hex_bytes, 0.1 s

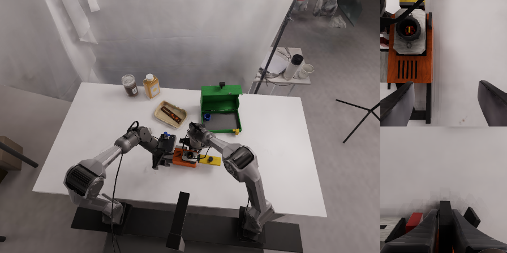R 37 1020 479, 3 99 13, 98 -1 -17, 12. L -94 917 379, 45 89 -7, -17 1 -99, 63. Camera 1059, 0 86 51, 100 -1 0

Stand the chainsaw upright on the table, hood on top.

7B18067758058057F9E868008008008008008005F1
